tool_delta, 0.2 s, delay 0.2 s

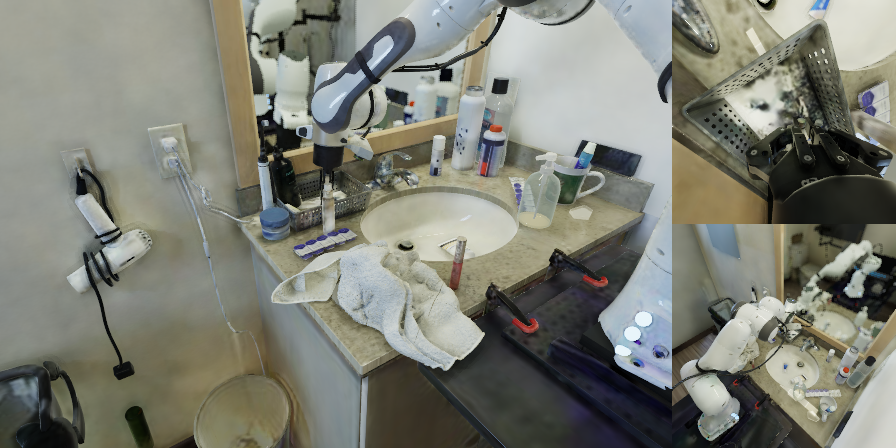R -35 486 900, -9 99 -10, 4 -9 -99, 17. Camera 503, -1 51 86, 100 1 0

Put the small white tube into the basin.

R504502500501501501483
